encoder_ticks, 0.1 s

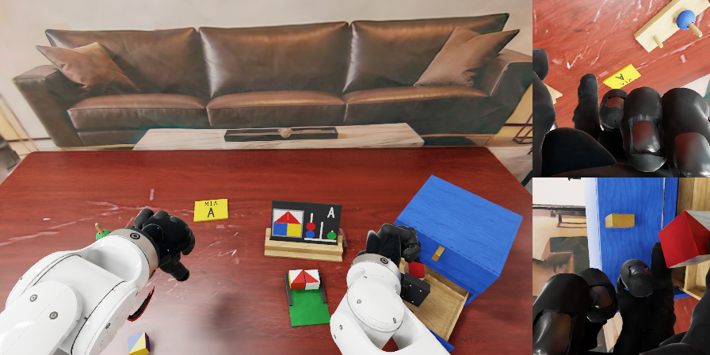R joints -83 -77 62 -86 -150 -1 52, 472 -305 80, -15 -74 -65, -91 37 -20, 29, tips -55 -134 168, -26 -168 161, -30 -151 102, -14 -149 95, -3 -130 70. L joints 85 -59 -65 -116 82 9 -49, 453 151 131, 2 -21 -98, 99 12 0, 36, tips -30 133 202, -13 168 192, -1 133 118, 2 131 100, 14 126 83. Camera 165 -9 616, 73 1 -68, 1 -100 0
1100,1174,2759,1068,345,2040,2642,29,-55,-134,168,-26,-168,161,-30,-151,102,-14,-149,95,-3,-130,70,3015,1377,1312,723,2976,2146,1492,36,-30,133,202,-13,168,192,-1,133,118,2,131,100,14,126,83

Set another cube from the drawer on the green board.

1080,1187,2714,1027,308,2011,2642,8,-55,-134,168,-26,-169,162,-30,-151,102,-14,-149,95,-3,-130,70,2920,1355,1325,764,2922,2070,1427,52,-37,128,203,-18,177,195,-1,133,118,2,131,100,14,126,84
